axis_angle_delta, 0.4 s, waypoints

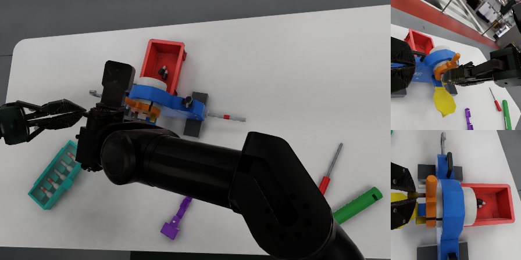R 511 103 110, 37 14 -92, -16 -96 -21, 11. L 528 220 145, 32 -85 -42, -83 -3 -56, 0. Camera 308 -204 862, 23 20 -95, 5 -98 -20

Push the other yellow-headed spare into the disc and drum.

right position: 1.4 -0.2 0.1; rotation: 0.16 -0.45 -0.88 0.2; gripper: 0.0
left position: 0.0 0.0 0.0
